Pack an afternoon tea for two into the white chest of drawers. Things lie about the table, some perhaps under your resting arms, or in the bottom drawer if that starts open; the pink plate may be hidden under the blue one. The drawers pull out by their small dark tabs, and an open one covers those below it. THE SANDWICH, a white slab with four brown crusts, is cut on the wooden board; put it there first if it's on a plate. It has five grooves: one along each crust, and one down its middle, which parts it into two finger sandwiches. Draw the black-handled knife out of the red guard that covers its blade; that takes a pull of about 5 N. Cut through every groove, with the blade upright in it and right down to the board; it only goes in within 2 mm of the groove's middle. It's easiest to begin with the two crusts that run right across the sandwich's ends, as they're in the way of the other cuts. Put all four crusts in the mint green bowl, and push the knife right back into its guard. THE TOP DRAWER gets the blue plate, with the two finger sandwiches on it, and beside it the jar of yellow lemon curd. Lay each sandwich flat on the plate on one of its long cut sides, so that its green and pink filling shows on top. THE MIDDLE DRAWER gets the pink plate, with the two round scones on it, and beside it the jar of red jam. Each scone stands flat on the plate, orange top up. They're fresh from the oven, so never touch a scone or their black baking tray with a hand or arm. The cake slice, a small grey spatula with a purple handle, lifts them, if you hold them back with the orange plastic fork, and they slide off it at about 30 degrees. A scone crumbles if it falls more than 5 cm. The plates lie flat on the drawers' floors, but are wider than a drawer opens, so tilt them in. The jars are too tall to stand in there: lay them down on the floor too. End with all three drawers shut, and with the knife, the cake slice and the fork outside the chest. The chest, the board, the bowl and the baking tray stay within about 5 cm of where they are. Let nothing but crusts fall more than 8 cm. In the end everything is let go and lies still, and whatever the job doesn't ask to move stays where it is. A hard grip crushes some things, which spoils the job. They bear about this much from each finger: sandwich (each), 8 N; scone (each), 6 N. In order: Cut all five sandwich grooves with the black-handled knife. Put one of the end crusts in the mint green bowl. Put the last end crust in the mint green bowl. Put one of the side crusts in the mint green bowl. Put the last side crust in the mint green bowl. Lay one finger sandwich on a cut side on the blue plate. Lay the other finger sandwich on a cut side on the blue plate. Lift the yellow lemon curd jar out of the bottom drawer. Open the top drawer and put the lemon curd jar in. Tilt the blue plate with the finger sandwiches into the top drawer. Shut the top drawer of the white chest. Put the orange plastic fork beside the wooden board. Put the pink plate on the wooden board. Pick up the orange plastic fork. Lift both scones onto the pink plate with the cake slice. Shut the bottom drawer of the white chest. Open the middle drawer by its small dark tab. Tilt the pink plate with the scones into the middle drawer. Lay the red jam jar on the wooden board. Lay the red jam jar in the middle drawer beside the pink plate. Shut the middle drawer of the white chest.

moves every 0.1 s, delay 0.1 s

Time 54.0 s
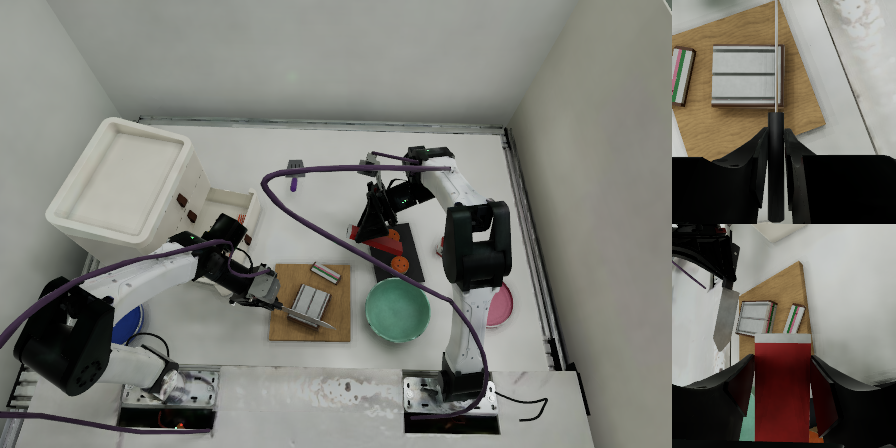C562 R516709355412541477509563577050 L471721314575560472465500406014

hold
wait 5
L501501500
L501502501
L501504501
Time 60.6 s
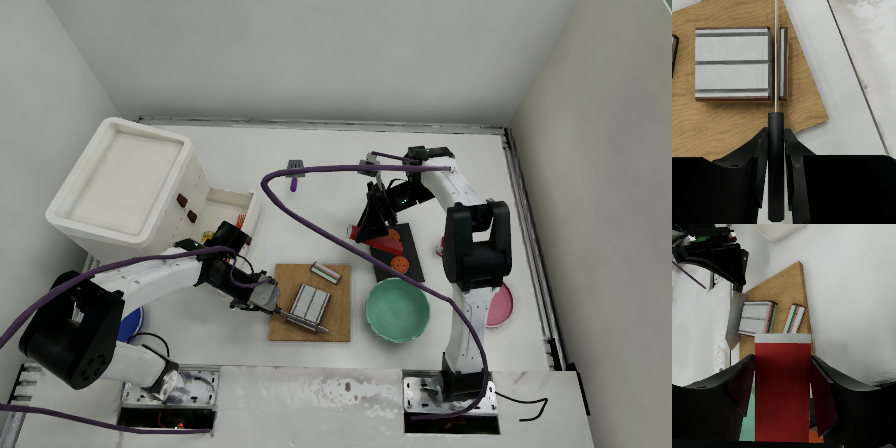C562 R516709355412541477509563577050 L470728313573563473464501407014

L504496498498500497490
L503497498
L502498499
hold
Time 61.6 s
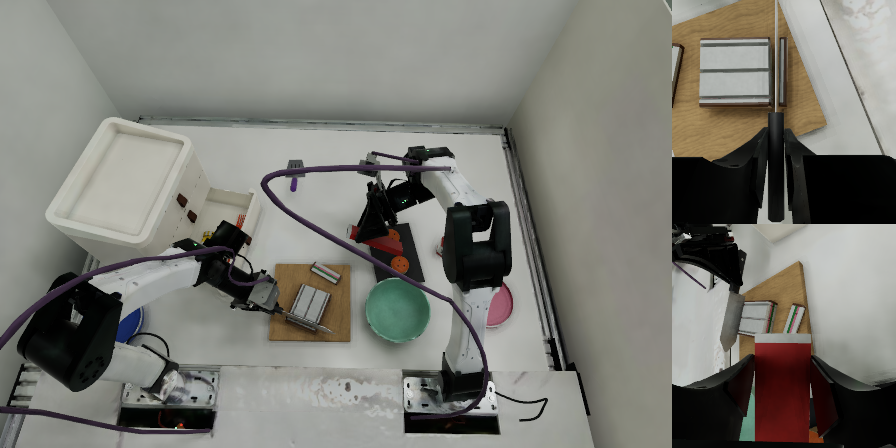C562 R516709355412541477509563577050 L471726313575560472464501407014

L491505479
L492506481
L494507485
L495497490497500503490
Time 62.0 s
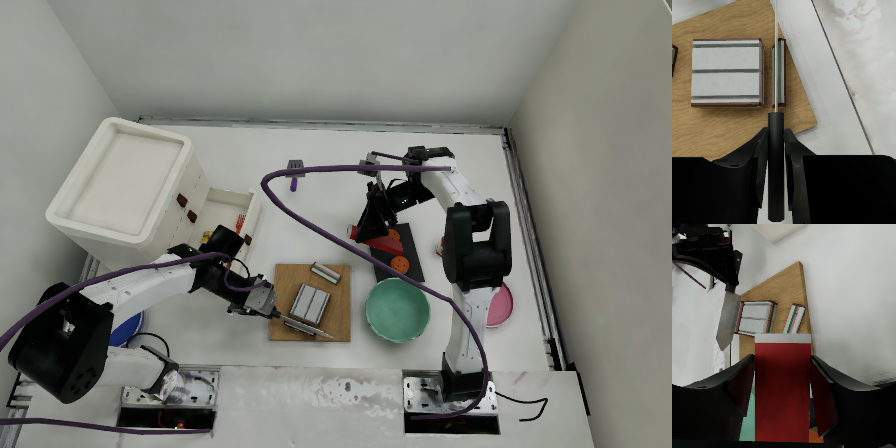C562 R516709355412541477509563577050 L470725310575560472464501407014

L494487492495500504490
L498477499498500502490
L502469508502500500490
L502478507503500500490
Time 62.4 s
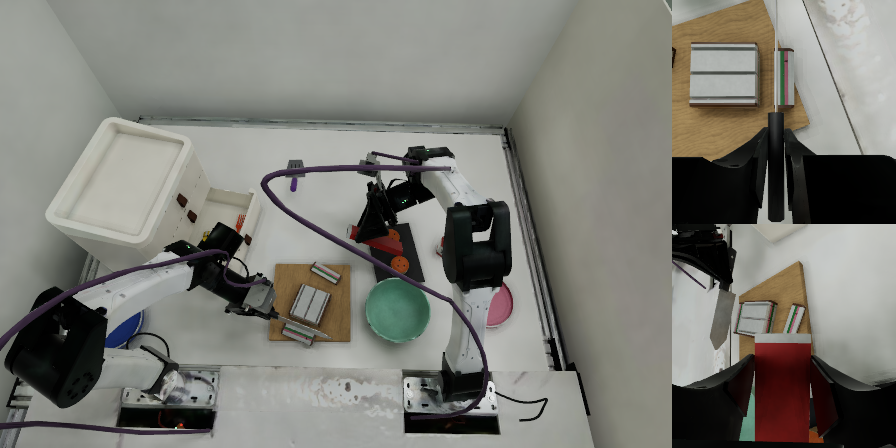C562 R516709355412541477509563577050 L470721309575560471465499406014

L499489501
L497499497
L497502497
L497502499
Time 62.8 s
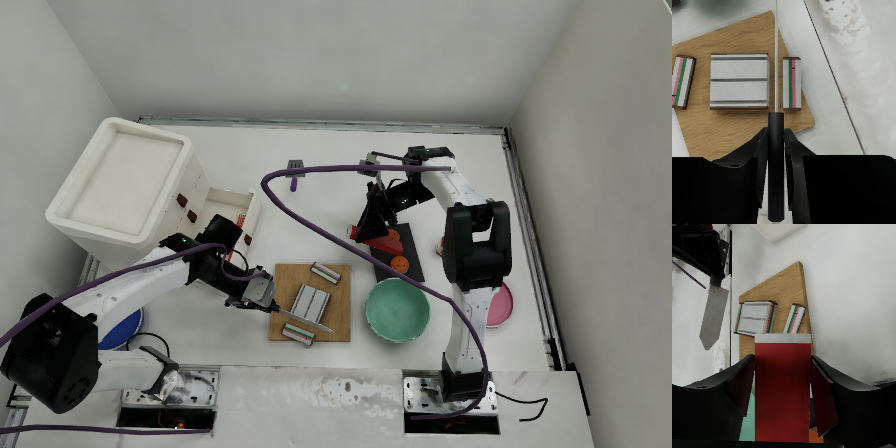C562 R516709355412541477509563577050 L470716311575560472465501406014

L498502499
L498502500
L498501500
L498502500
L498501500
L499502500
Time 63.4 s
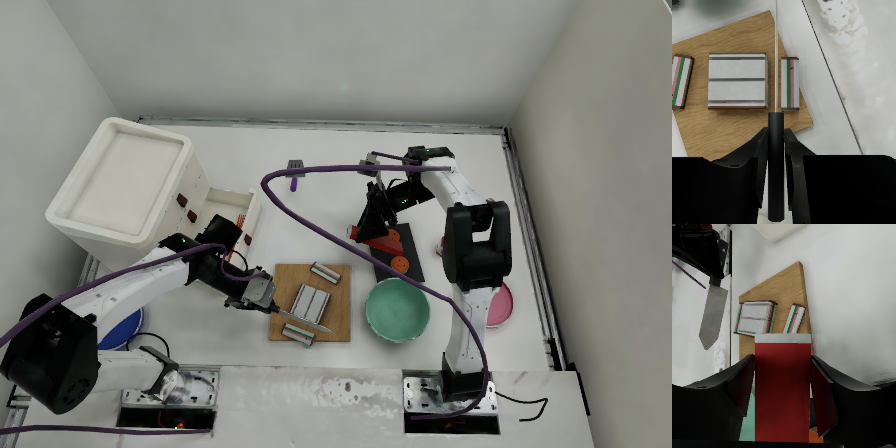C562 R516709355412541477509563577050 L470716310575560472465500406014

L499502500
L499503500
L499503500
L500502504499492501490
L502502507498485502490
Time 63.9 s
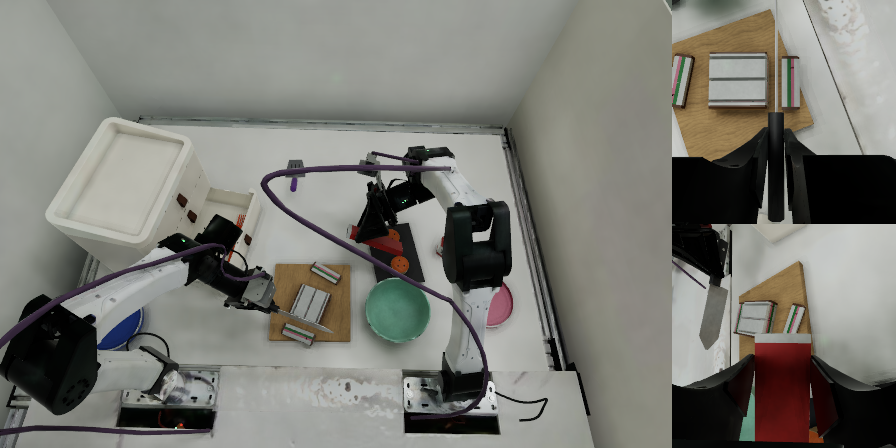C562 R516709355412541477509563577050 L470716311575560472465500406014

L504497508498477501490
L507492510499473501490
L507490510499470500490
L507490511499468500490
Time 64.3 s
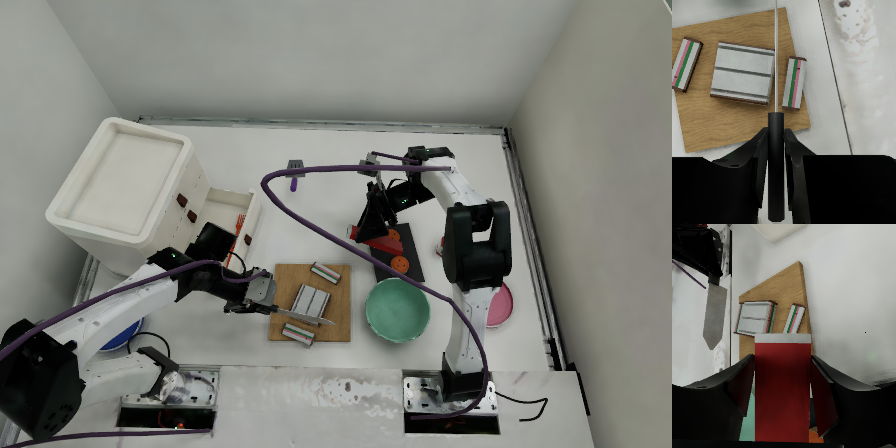C562 R516709355412541477509563577050 L470716310577562482479498402014

L505495511499466499490
L504497511500465499490
L504499513501464499490
L504499515502464498490
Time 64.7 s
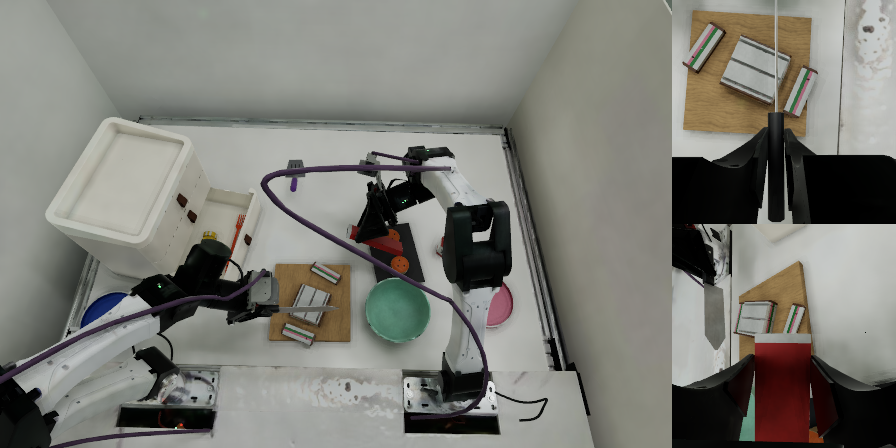C562 R516709355412541477509563577050 L471713309578562503505499400014

L503500517502463498490
L502501518503463497490
L502500518503463497490
L502500518504463496490
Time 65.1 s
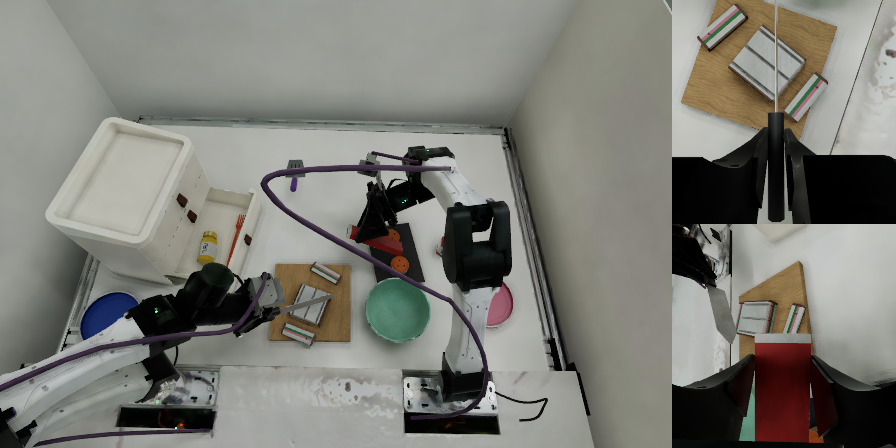C562 R516709355412541477509563577050 L471715308573564526535499406014

L502503517504463497490
L501507516504463497490
L502503515505464496490
L503499516505464494490
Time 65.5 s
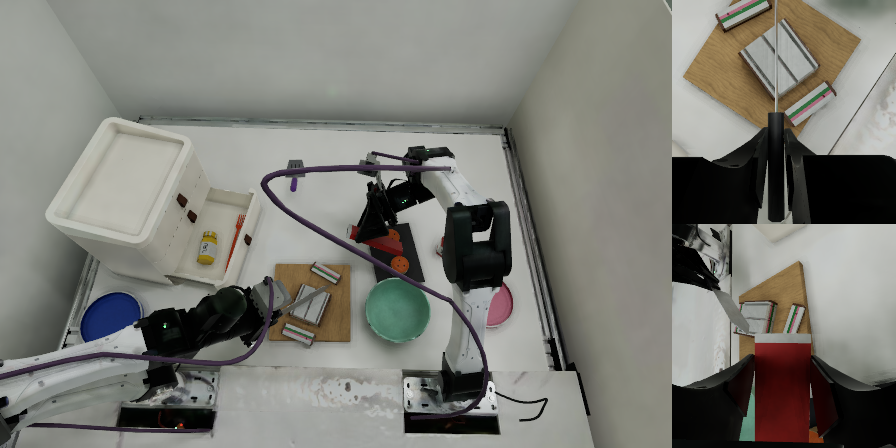C562 R516709355412541477509563577050 L472718307562565544557501418014

L503496514506464494490
L503494513506464493490
L503492512507465494490
L503488512507465494490
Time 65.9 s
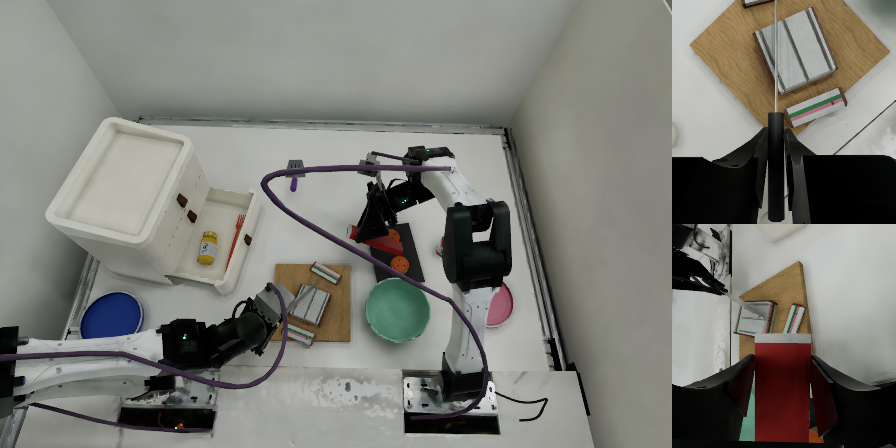C562 R516709355412541477509563577050 L472722306549566557573504432014

L506485511507467493490
L508485510507470492490
L508486510507476492490
L506490510506482493490
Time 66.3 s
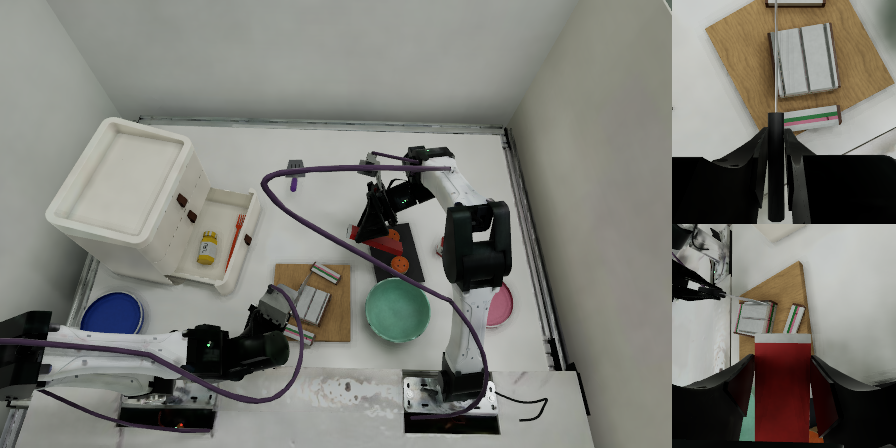C562 R516709355412541477509563577050 L475721305533565569589503454014

L504494509506488495490
L505497508506492496490
L507498506506495497490
L508499506506496497490
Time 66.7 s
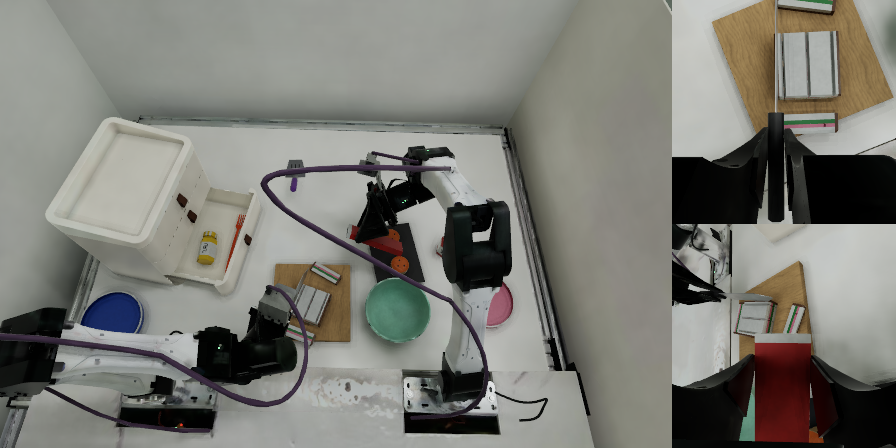C562 R516709355412541477509563577050 L475721305529564571592501462014

L508497507506496497490
L508495508506496497490
L506494508506496496490
L506493508506496496490
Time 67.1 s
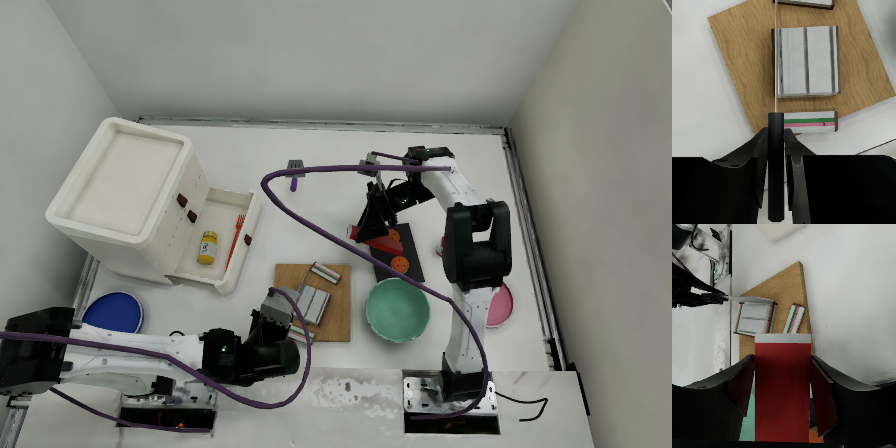C562 R516709355412541477509563577050 L476723304528564571592502462014

L506492508506496496490
L506492508506496497490
L505493508505497497490
L504494506504498498490
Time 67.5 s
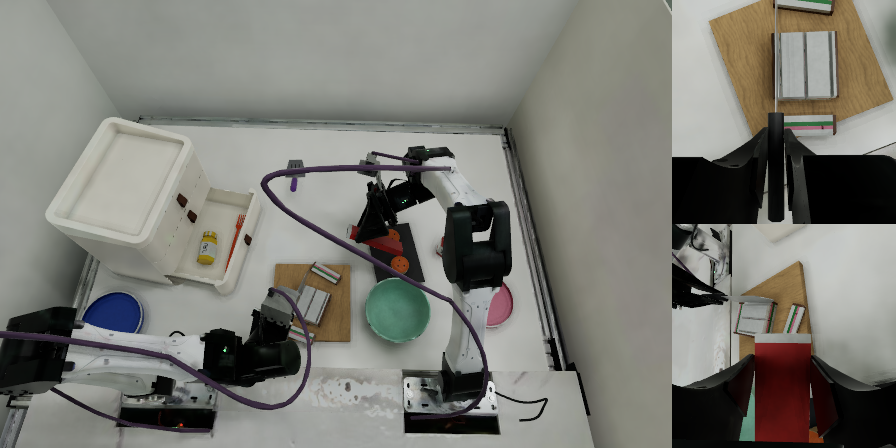C562 R516709355412541477509563577050 L476723305528563573593501463014

L504494504503498498490
L502496503
L502497501
hold
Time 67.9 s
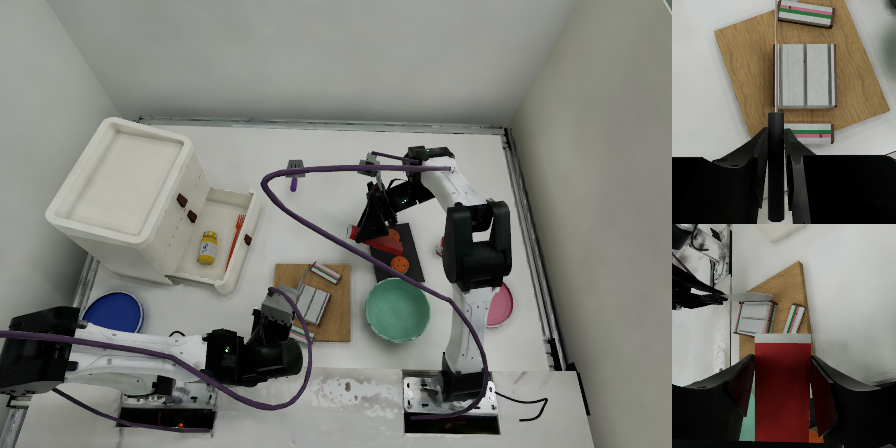C562 R516709355412541477509563577050 L477721307527559576594501465014

hold
L499502499
L498502499
L498502499
L498502499
L498502499
L498502499
L498502499
L499504499
L499505499
L499507499499501500490
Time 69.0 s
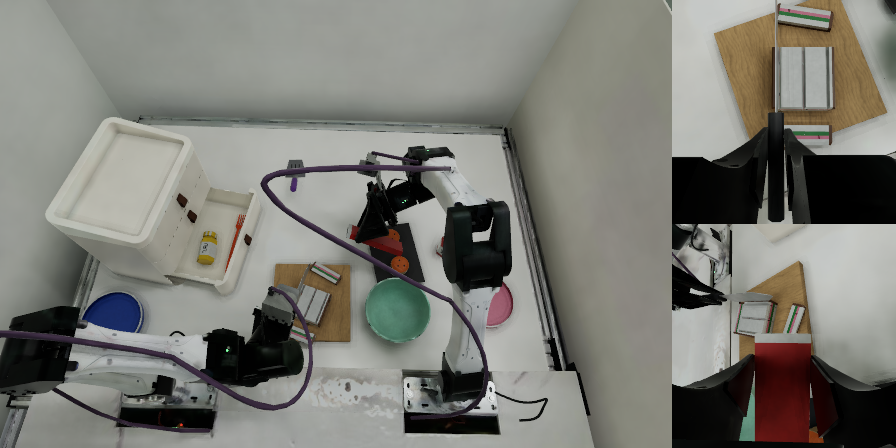C562 R516709355412541477509563577050 L477721307527559576594501465014

L499508499
L500509499
L499511499499502500490
L498512498
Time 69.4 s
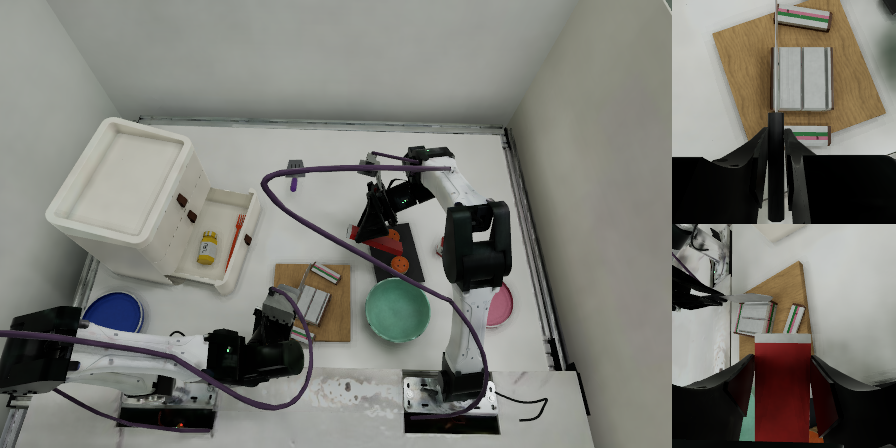C562 R516709355412541477509563577050 L478721307528559576594500465014

L497510498
L498508499
L498508499
L497508498
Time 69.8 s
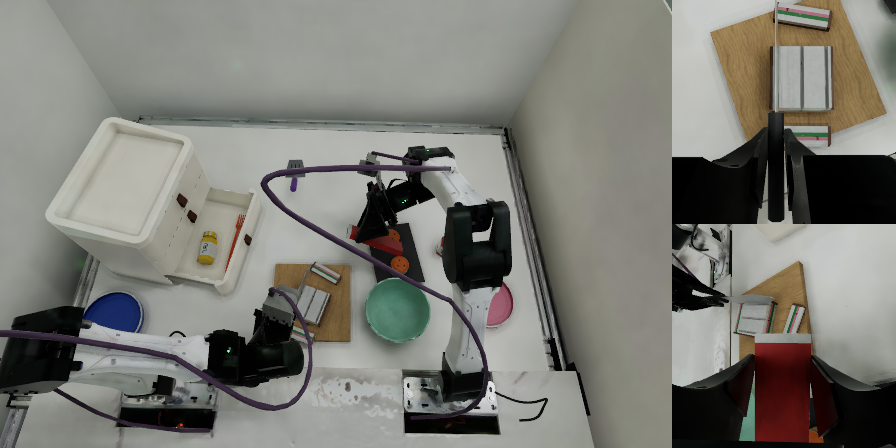C562 R516709355412541477509563577050 L478722307528559576594500465014

L497508498
L497507499
L499504499
hold
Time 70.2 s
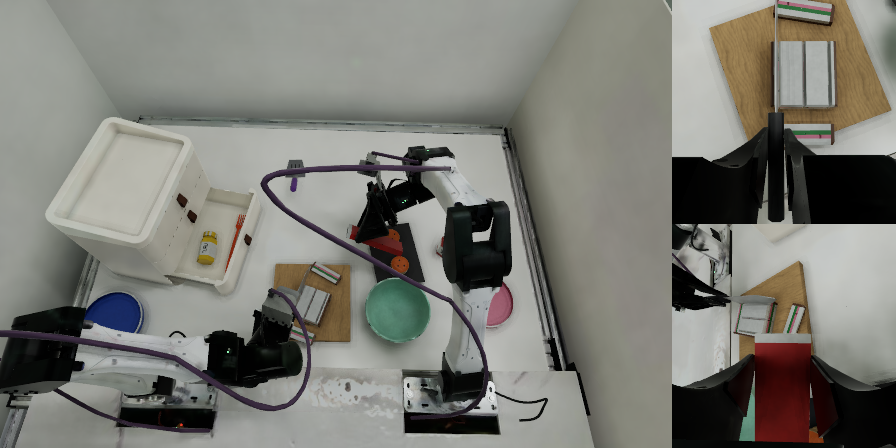C562 R516709355412541477509563577050 L477723306528559576594500465014

hold
hold
hold
hold
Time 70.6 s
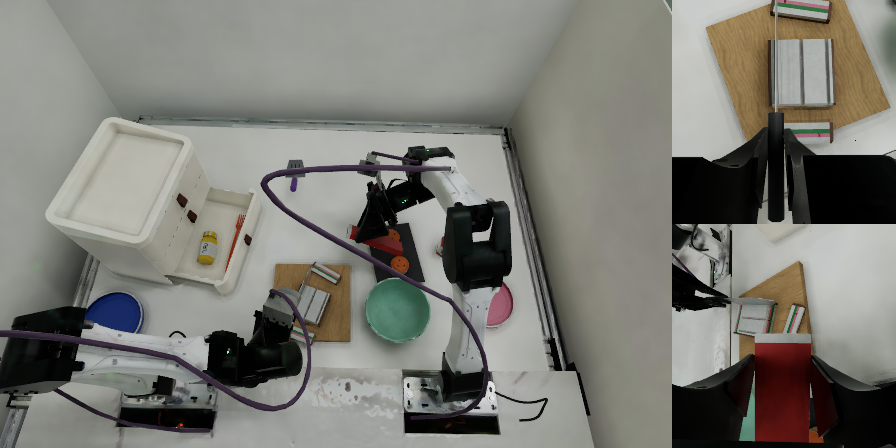C562 R516709355412541477509563577050 L478724306529560575593500463014

L499502500
L499504500
L499505500
L500505501
L501504501
L501504500
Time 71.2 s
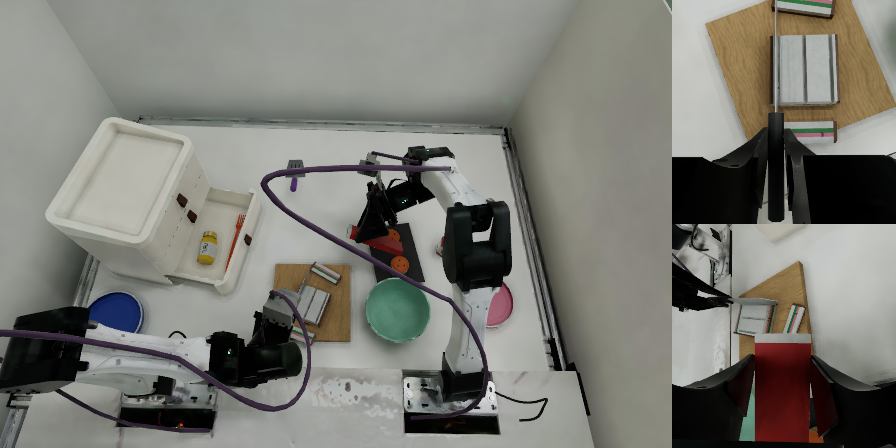C562 R516709355412541477509563577050 L477726306529560575593501463014

L501509500
L502511500
L501512500
L500512500
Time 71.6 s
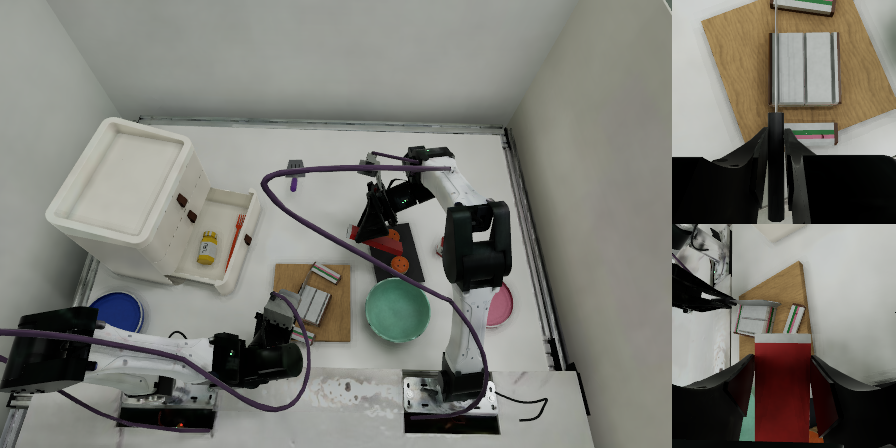C562 R516709355412541477509563577050 L478728306529559575593501464014

L500510500
L502507500
L503507500
L501506500
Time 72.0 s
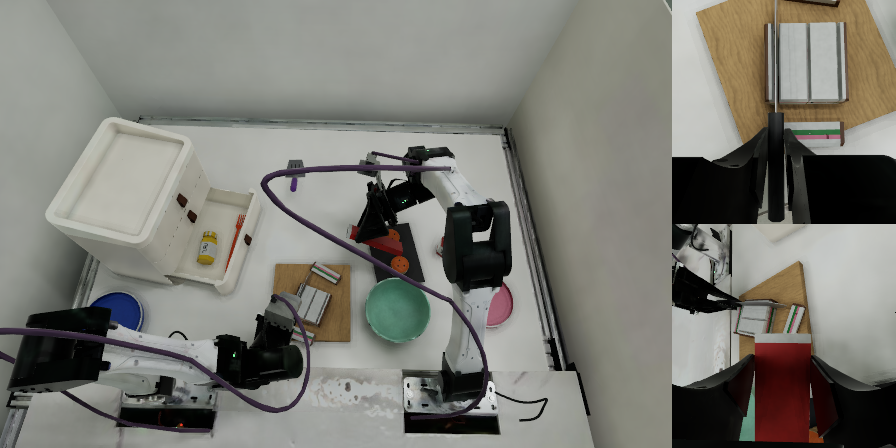C562 R516709355412541477509563577050 L477731306529560575593501463014

L500506500
L498506498
L498504497
L498502497
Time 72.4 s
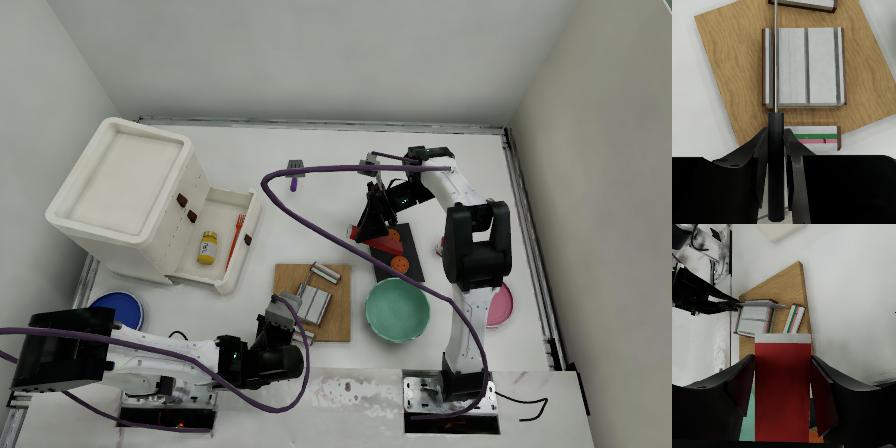C562 R516709355412541477509563577050 L478731307529558576593500464014

L497503498
L497503498
L497503498
L498503497
L498503497
L498503497
L497503498
L497502498
L498502498
L498502498
L499501498
L499501498
L499501498
L499501499
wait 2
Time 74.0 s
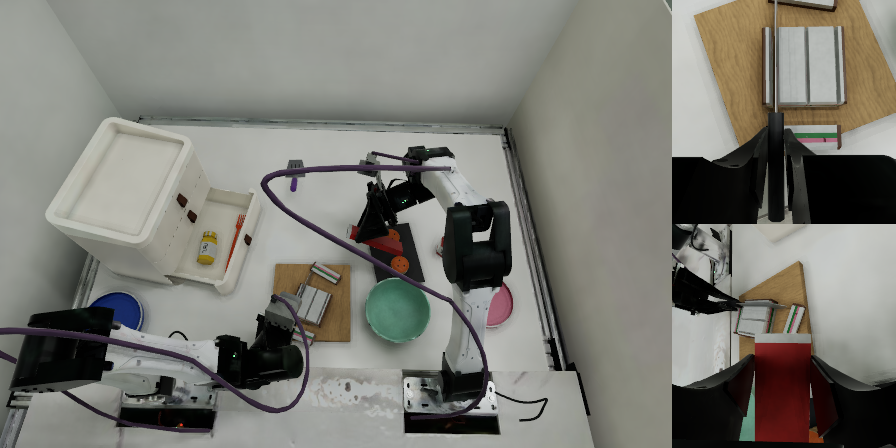C562 R516709355412541477509563577050 L478731307530558576593500464014

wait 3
L495500499497501503490
L490498498495501504490
L485499500496501504490
L482500504498501503490
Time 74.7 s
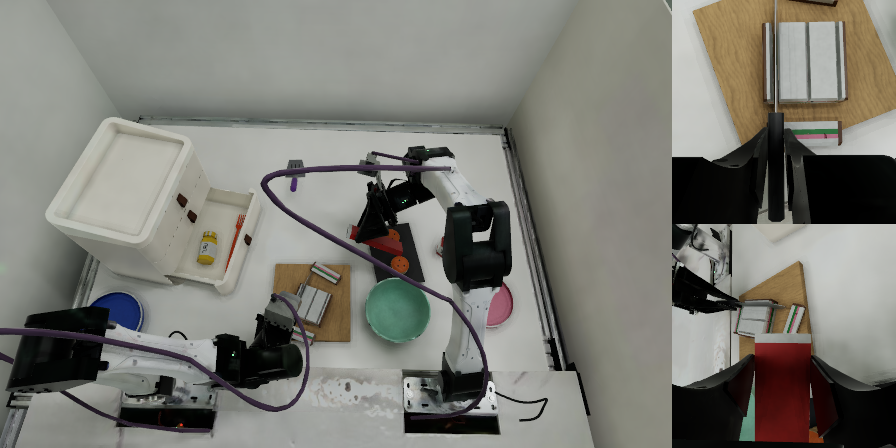C562 R516709355412541477509563577050 L477731306529561573593500463014

L481500508501499501490
L480500511503498501490
L485499511504498501490
L489499510505498502490
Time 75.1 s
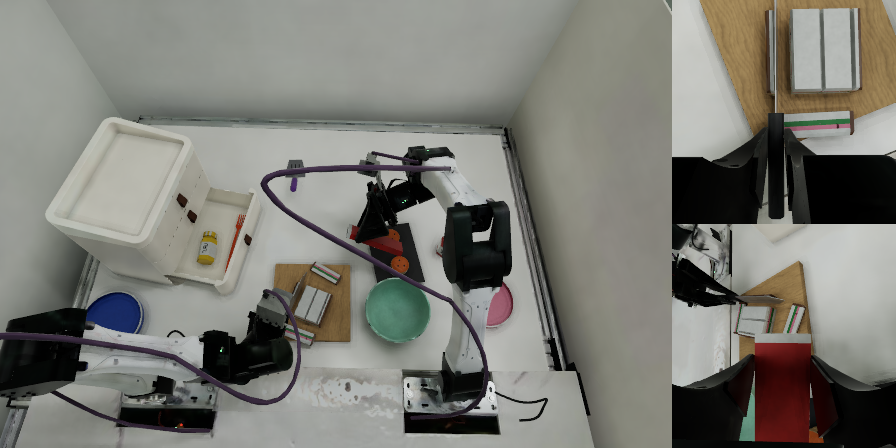C562 R516709355412541477509563577050 L473731305530565570593497462014

L491491507505499505490
L490483505505499507490
L492470506505499506490
L499457507506498501490
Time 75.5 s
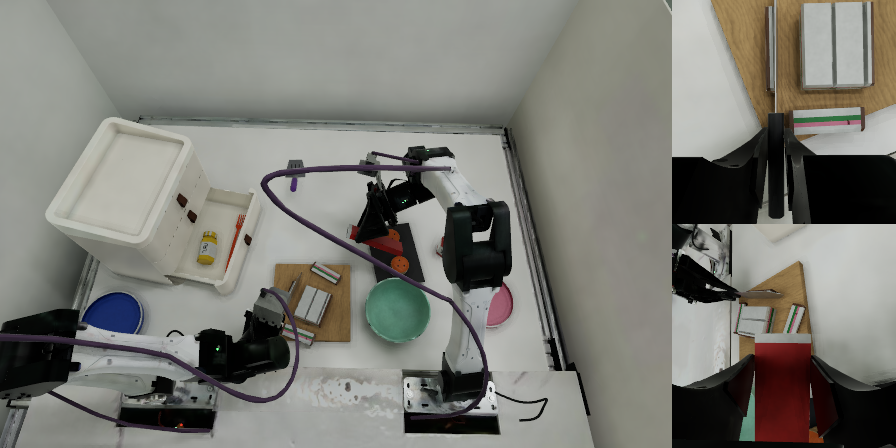C562 R516709355412541477509563577050 L471731305528566569593500462014

L520457506507497496490
L537461503508496493490
L540472502508496493490
L541479502508495493490
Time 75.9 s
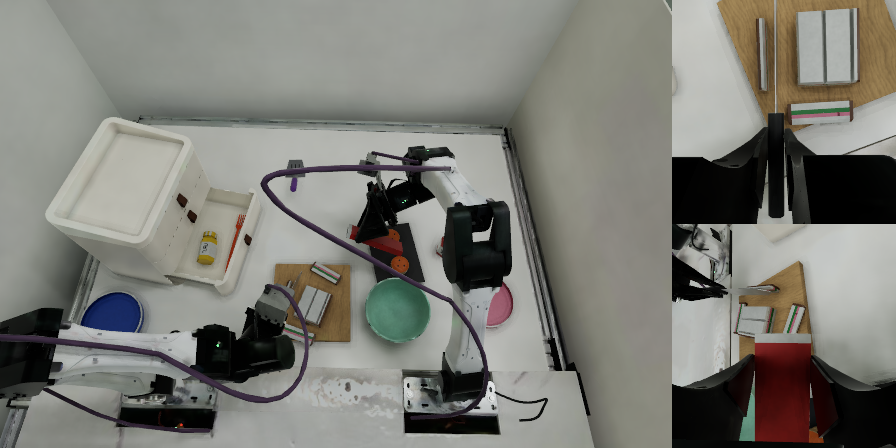C562 R516709355412541477509563577050 L473723303525570567592505461014

L539480505509495491490
L541479506510495489490
L540479505510496488490
L537479505510496488490
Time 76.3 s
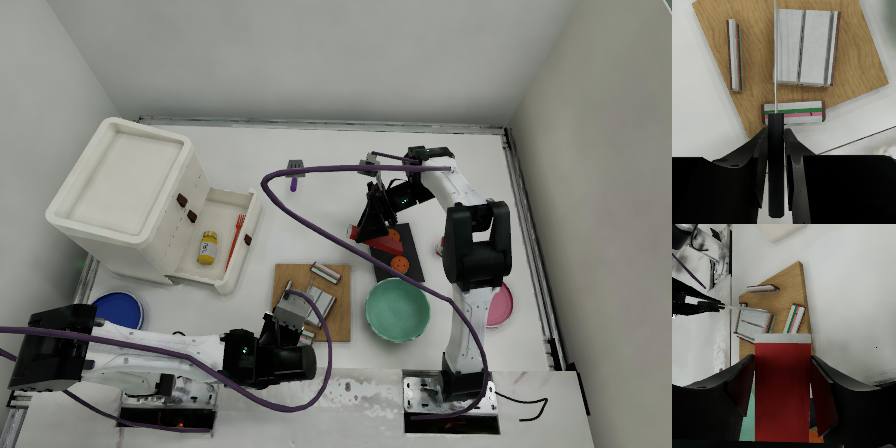C562 R516709355412541477509563577050 L480723301523570567592507462014

L535479506509496488490
L530479508509496488490
L525482509510496489490
L521485509510497490490
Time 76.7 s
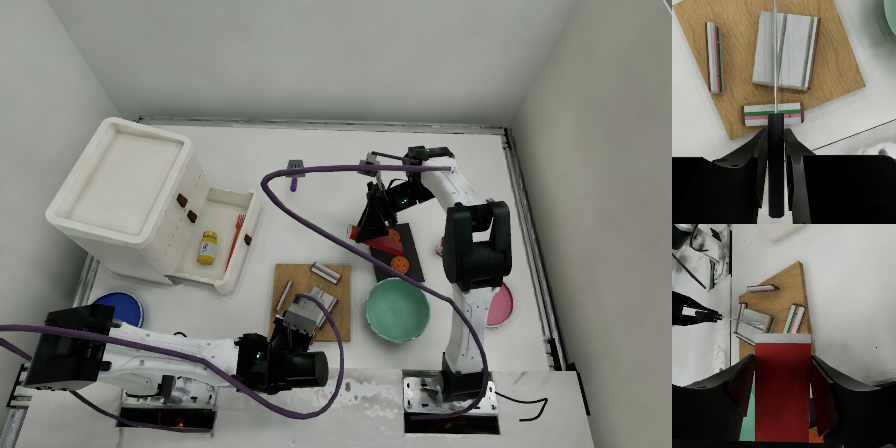C562 R516709355412541477509563577050 L485723299524570567592505462014

L522488509510497490490
L522489509509498490490
L523491508509498490490
L522490508508498490490
